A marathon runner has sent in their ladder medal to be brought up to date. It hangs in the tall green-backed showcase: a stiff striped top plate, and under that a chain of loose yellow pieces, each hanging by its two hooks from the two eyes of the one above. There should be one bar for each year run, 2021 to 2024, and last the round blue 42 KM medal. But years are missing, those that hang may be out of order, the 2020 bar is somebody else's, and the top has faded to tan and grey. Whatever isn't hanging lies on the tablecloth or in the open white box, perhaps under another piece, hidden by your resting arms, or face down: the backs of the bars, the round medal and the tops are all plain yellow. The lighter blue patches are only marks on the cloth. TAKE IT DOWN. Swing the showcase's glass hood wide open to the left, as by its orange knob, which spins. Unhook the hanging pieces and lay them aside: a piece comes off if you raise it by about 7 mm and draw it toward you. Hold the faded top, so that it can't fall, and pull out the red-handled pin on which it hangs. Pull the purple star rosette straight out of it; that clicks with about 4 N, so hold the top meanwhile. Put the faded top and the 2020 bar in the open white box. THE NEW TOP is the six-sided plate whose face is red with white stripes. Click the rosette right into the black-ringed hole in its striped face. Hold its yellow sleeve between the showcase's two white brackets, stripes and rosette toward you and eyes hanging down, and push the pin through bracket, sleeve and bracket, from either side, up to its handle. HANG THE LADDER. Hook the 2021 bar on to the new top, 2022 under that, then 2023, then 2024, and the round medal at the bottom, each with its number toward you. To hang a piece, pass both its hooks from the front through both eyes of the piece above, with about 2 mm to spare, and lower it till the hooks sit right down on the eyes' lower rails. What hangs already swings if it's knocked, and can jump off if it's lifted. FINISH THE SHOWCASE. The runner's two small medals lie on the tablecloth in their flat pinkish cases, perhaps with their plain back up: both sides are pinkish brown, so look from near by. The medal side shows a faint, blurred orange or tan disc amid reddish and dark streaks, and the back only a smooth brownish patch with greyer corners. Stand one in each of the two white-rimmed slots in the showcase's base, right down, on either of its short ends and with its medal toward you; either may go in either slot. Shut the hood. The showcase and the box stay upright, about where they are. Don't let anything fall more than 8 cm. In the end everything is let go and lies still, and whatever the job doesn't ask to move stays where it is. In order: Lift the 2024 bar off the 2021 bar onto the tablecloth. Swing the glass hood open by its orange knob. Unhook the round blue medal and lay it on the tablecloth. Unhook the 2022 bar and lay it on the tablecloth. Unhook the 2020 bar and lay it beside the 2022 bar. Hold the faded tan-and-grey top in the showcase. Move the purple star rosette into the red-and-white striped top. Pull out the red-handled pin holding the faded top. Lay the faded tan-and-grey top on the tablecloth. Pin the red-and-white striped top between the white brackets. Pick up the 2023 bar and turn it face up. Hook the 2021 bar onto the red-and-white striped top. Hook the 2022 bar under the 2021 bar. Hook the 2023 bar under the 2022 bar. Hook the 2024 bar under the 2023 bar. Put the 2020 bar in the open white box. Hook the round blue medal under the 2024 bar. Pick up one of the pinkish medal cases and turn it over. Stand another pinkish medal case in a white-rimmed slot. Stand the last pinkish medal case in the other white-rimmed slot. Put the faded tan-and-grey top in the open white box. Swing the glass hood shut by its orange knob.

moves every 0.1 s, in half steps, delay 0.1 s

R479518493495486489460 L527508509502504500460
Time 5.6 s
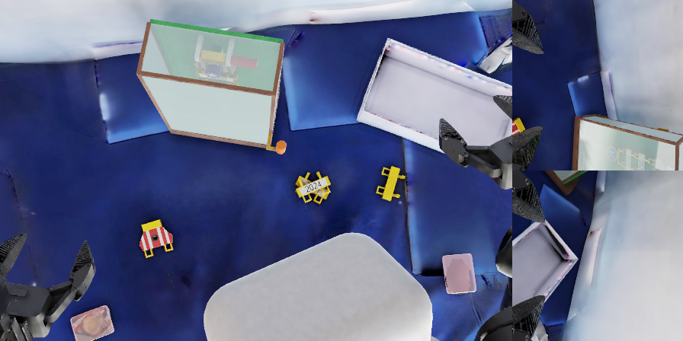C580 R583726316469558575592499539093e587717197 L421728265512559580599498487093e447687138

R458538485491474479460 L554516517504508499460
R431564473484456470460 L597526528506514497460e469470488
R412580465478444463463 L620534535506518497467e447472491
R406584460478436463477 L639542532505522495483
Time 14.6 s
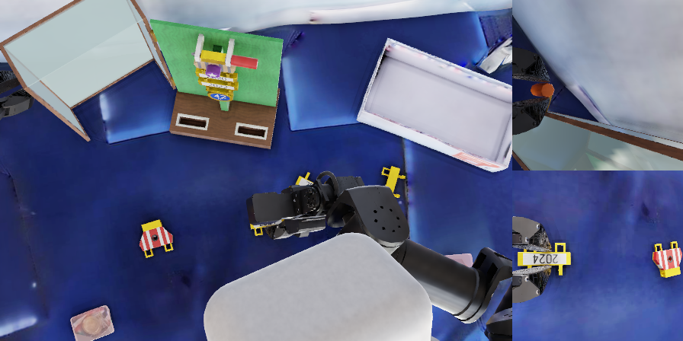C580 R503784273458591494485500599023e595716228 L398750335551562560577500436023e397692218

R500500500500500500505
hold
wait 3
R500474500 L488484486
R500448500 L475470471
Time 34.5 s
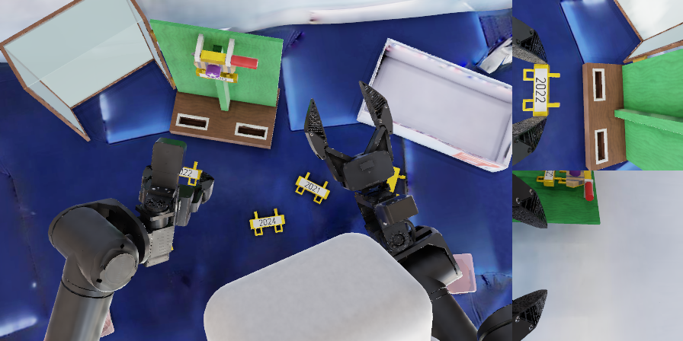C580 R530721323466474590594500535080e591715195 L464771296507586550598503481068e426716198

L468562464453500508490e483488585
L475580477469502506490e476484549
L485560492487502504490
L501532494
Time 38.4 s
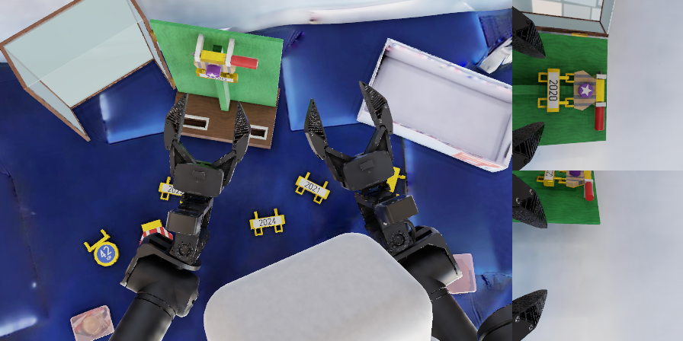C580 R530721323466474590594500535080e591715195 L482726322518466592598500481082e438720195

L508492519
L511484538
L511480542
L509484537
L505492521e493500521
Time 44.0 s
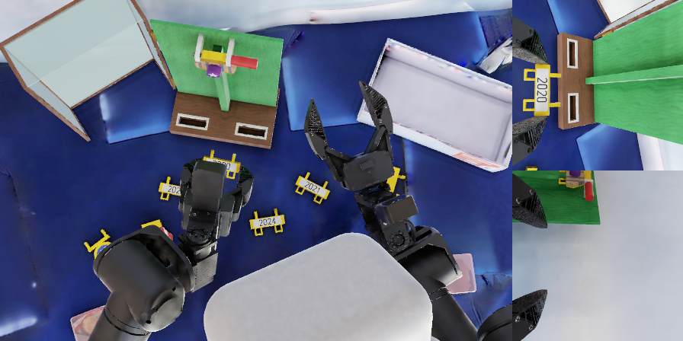C580 R530721323466474590594500535080e591715195 L484763298511574567598503481068e433718190

L501580480436498512490e592516633
L509576491461496503490
L491590495477498505490e447490550
L497562494490500503490e432488526
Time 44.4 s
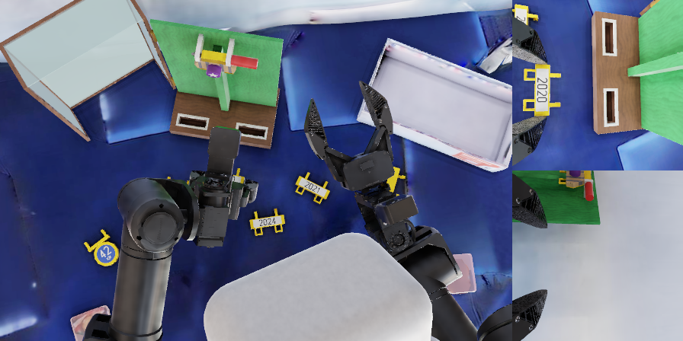C580 R530721323466474590594500535080e591715195 L485778294506592538598501482068e449722207

L489540493495504505490
L500516498
L498506500
hold
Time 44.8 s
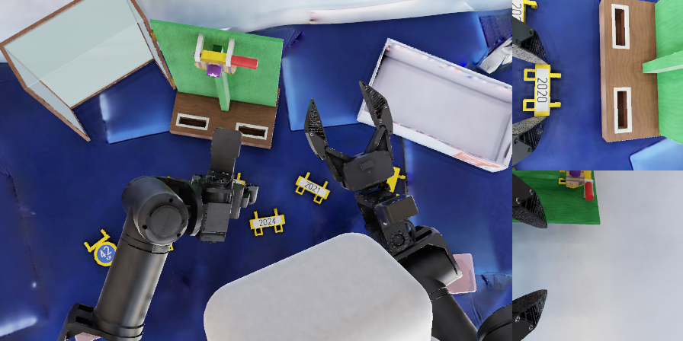C580 R530721323466474590594500535080e591715195 L484785294506593535598501481068e441720210

hold
hold
hold
L498500500502500500516
L498500500502500500516
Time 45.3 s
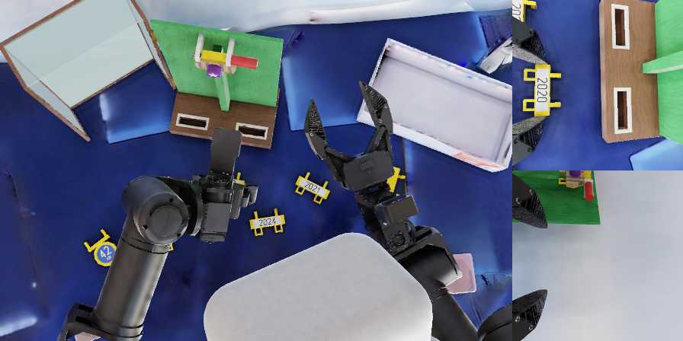C580 R530721323466474590594500535080e591715195 L484785294505593535598502481068e441720210

L500500498500500500513
L502500498500500500506
hold
hold
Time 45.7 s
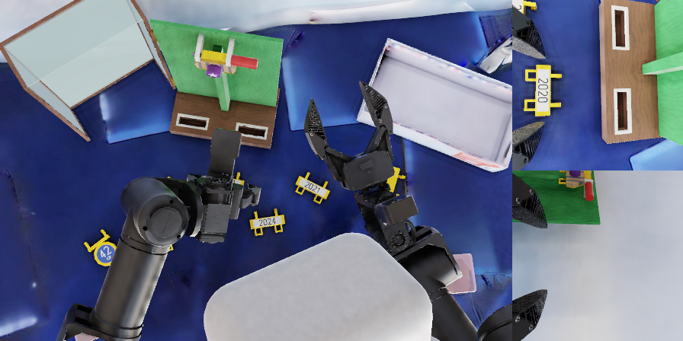C580 R530721323466474590594500535080e591715195 L484785294505593536598502481082e440720210

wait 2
L498472500
L496444498
L490406513508500499500
Re524498517 L485384524514498498500e490496517
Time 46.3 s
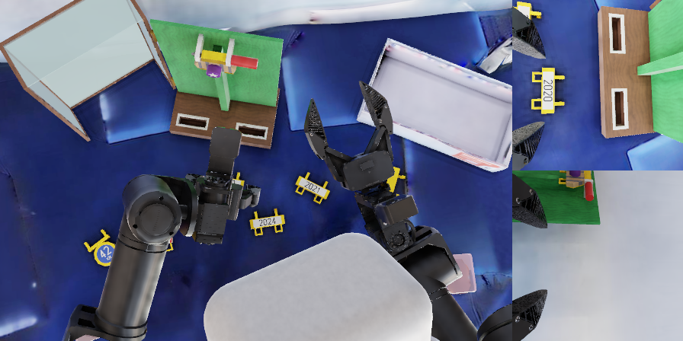C580 R530721323466474590594500535080e591715195 L484777293505593536598503480082e442721210

Re528496520 L475374537523498495500e447486519
R496498499 L461378539527500497500
L461376539529500496500
L461376539529500498500
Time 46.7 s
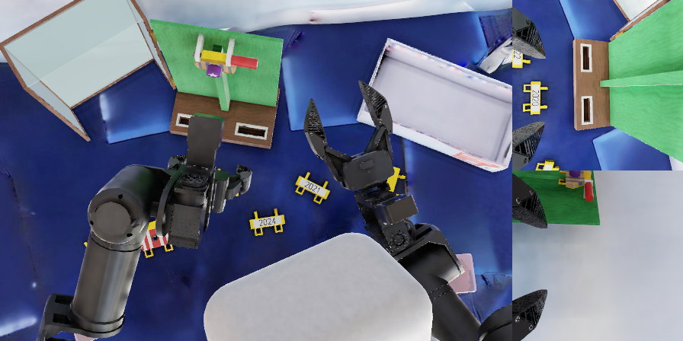C580 R530721323466474590593500535080e593715197 L480752299509586550598500481082e434718214

R480496481506510501500 L463374538529500496500e419460522
R457492460510516501500e467510494 L461372537529500496500
R411490456513524506500e419522504 L461372535529500496500
R385482467522532505500 L463370536529498496500e430448523
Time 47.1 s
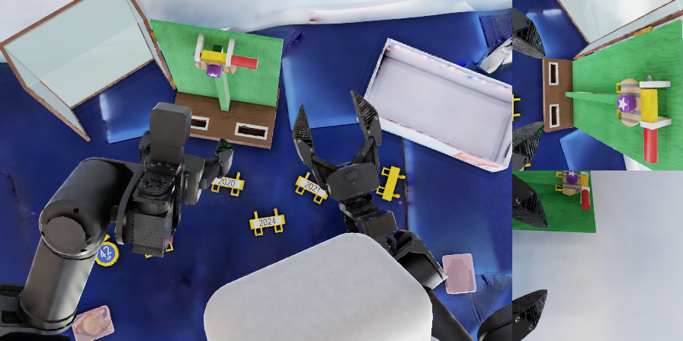C580 R525720318475469592597498526080e586716197 L473727306513575565598500480082e419711218

R368478505521532507500 L469372536529498496500e426440525
R377484547517532506500 L471376535529500498500
R383482548512518503500e450514669 L518438535518500498500
R377478529510502499500 L558496538510498499500e520500537
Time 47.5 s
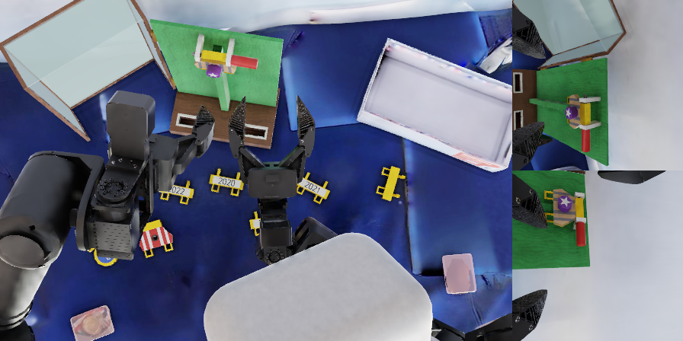C580 R502717321500458591600501500080e563721212 L469703313515561578598500481082e410703223

R402488512506498497500 L578528522e522504531
R419490506504496497500 L561532514
R456492500 L533518508
R480492497504496497500 L514506502
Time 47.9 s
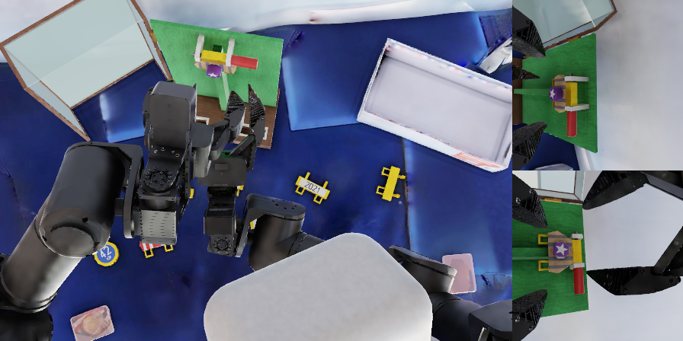C580 R484715324501455589600501500080e557719235 L480707318515558580598500481082e414704228

R502504500
R506504501
R506502501
R506502501
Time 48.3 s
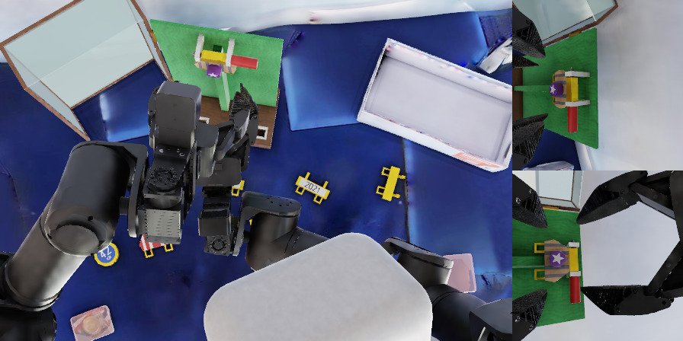C580 R483715324499455589600500501080e557718238 L481707318516558580598500481082e415705229

hold
hold
hold
hold
R500492518500498498500 L500500500500500500460
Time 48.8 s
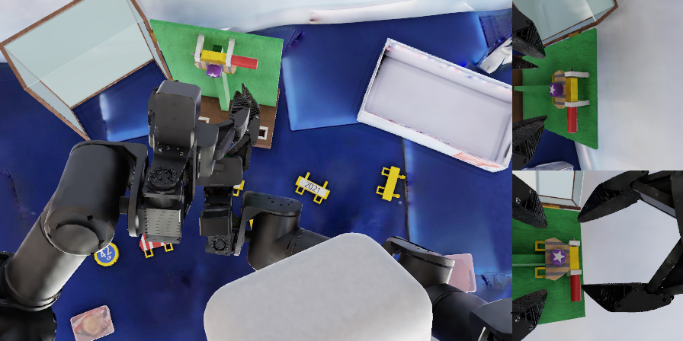C580 R483715324500454589600500501080e557718238 L481707318515558580598500481082e415705229

R501484538 L500500500500500500460
R503480543500498500500 L500500500500500500460
R501480536 L500500500500500500474e477482503
R502488518 L504512517498498498488e485486506
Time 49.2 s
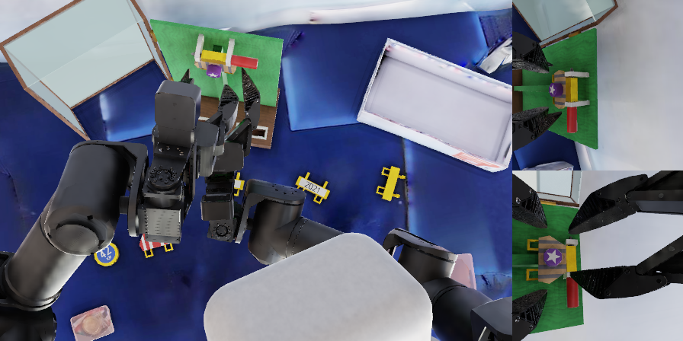C580 R483713330498455589600499502080e558717241 L482707318516558580598499481042e415704229

R501494506 L506526531500496500495
L510530534
Re506496513 L513526526
Re506496513 L504514515
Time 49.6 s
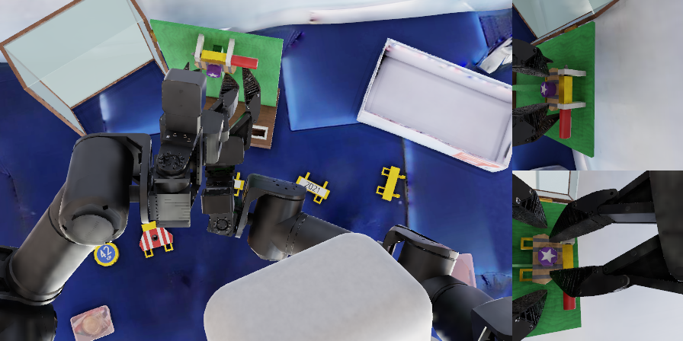C580 R483712332498455589600500502080e558717242 L483711324514558580599499483035e416704230

L504504502
hold
hold
hold
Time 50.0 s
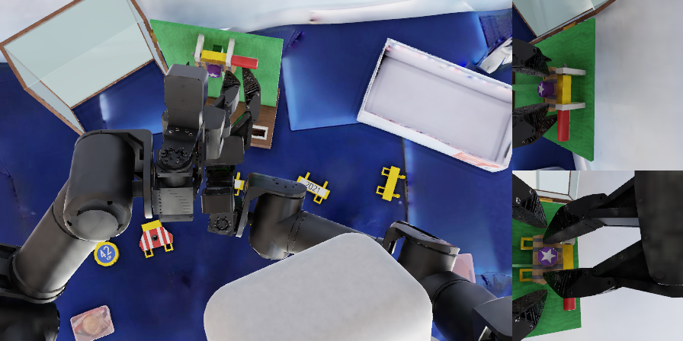C580 R483711332497455589600499502080e558717243 L483712325514559580599499483035e416704230

hold
hold
hold
hold
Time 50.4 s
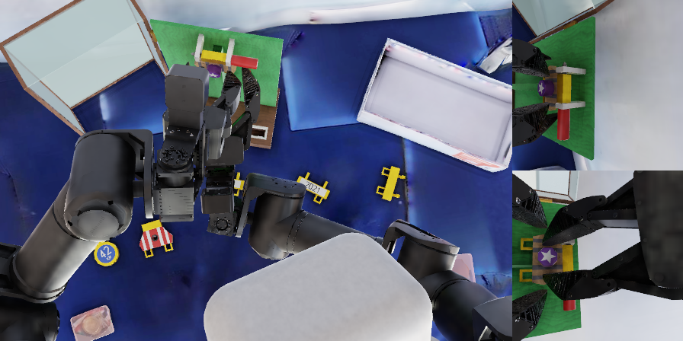C580 R483711332498455589600500502080e558717243 L483712325515559580599499483035e416704231

hold
hold
R502502500500500500473 L498500502500500500476
R500500500500500500473 L498500502500500500476
R500500500500500500479 L498500502500500500482
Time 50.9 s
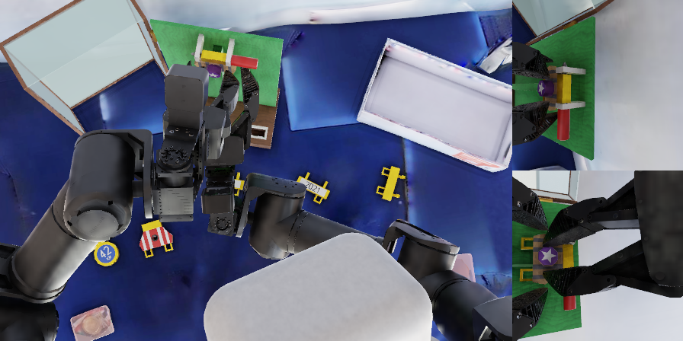C580 R483711332498455589600499502071e558717243 L483712325515558580598499483025e416704230

R500500500500500500489 L500502500500500498490
R500500500500500500489 L498502498500500500490
R500500500500500500489 L499502494498500500490
L497502490
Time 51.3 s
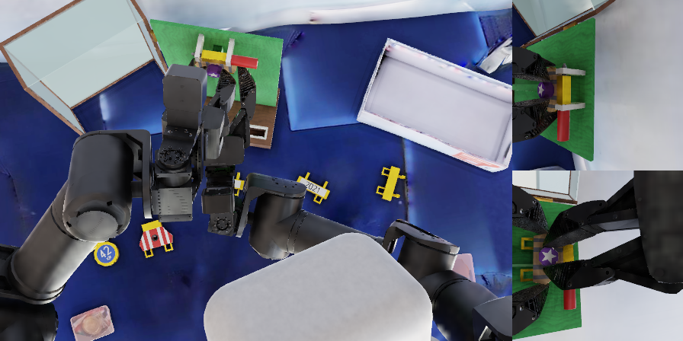C580 R483712332498455589600499502066e558717243 L483712325515558580599498483021e416704230

L498502488
L499502492
L499502492
L497502490e485492492
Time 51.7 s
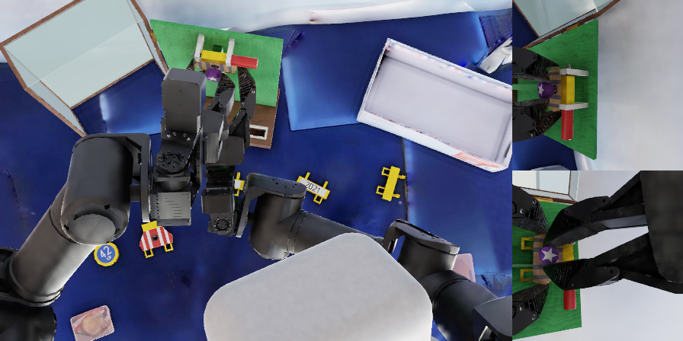C580 R483712332498455589600499502066e558717243 L483712324515559580598498483021e415704229

L496500487e481490492
L497500494
hold
hold
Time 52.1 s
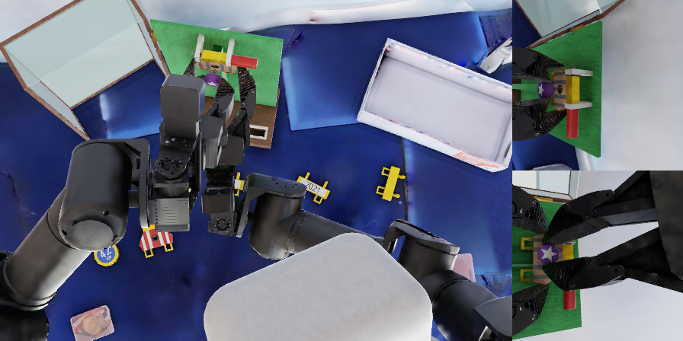C580 R483712332498455589600499502066e558717243 L482712322515559579598498483021e413703228

hold
hold
R500500500500500500515
R500500500500500500515
R500500500500500500512
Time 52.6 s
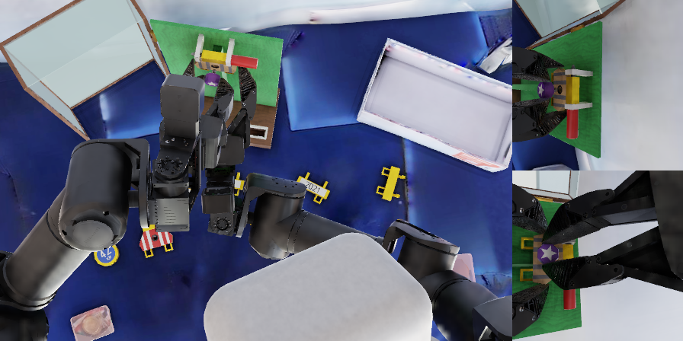C580 R483711332498455589600499502071e558717243 L482712322515559579598498483021e413703228

R500500500500500500506
hold
hold
hold
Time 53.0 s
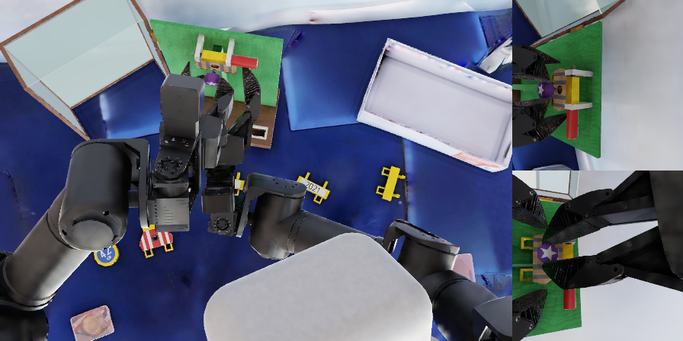C580 R483711332498455589600499502079e559717243 L482712322515559579598498483021e412702228

hold
R505510480 L486484484
R511520461 L474470468
R555526450499500496500 L433456459501498496490
R595522452499498494500 L401452453497496492490
R583508464493500463500 L409498452485480472490
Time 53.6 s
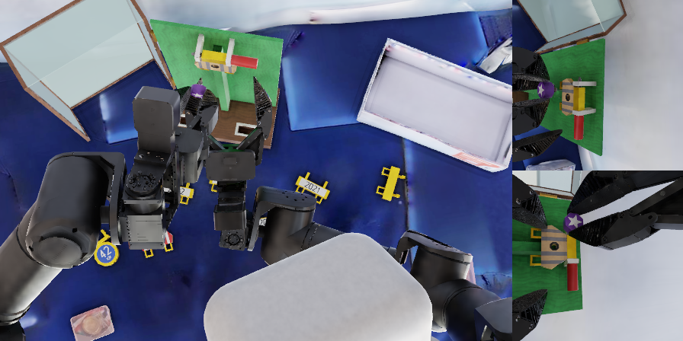C580 R491714325497455589600498502079e567718238 L474706314518560578598495482021e406699221

R550490474488500436500e637494437 L440548450472468450490
R534468474492496433500e620482445 L467584441463468443490e498510375
R529472475495498431500 L471586446463464443490e514514387
R523470477499494431500 L475590444458464446490
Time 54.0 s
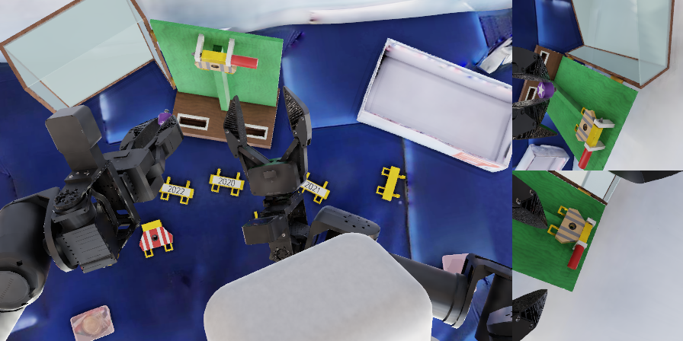C580 R501714320477467591588452504079e594716229 L464715305525566570591459506021e400697199

R517470474501490432500 L477590447456462446490
R518474470505486430500 L476584449456460448490
R516470468509484431500 L477584445454460452490
R518474468513482431500 L477584445453458456490
